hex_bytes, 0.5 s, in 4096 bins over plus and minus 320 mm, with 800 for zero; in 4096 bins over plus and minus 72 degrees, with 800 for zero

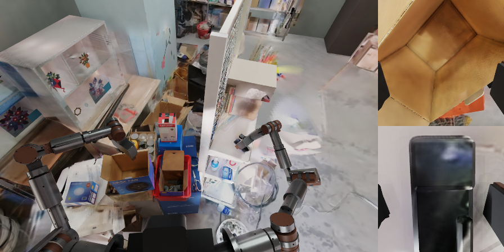R 355 1061 685, -22 94 27, 78 0 63, 72. L -343 918 522, 0 100 1, 81 0 -58, 72. Camera 1453, 0 78 62, 100 0 0

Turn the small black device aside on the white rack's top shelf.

7F67FF80F7FB7FD80C77E800800800800800800000
